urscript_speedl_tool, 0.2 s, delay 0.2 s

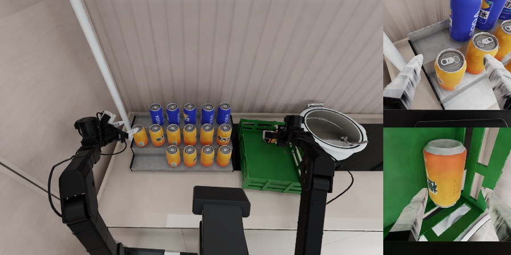R 462 740 600, 7 74 66, 7 -67 74, 74. L -289 577 524, 49 32 81, 86 0 -51, 81. Camera 843, 0 75 67, 100 1 0

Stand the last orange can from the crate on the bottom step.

speedl(in_tool([0.004, 0.006, -0.007, -0.04, 0.00, -0.01]), a=5) # right
rq_move(67) # right
speedl(in_tool([0.000, 0.000, 0.000, 0.00, 0.00, 0.00]), a=5) # left
rq_move(51) # left
